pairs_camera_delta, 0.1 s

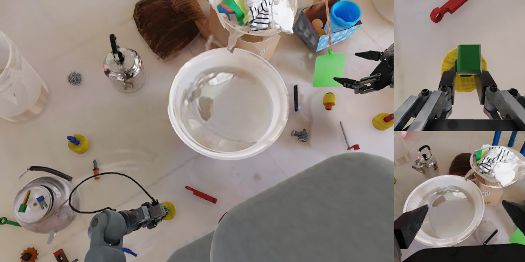R 397 -175 753, -59 -35 72, 69 -69 23, 101. L -123 309 1082, 46 9 88, 38 88 -29, 24. Camera 1198, 0 -31 -95

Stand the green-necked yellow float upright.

L: position x=+0 y=-2 z=-5 grip=-24
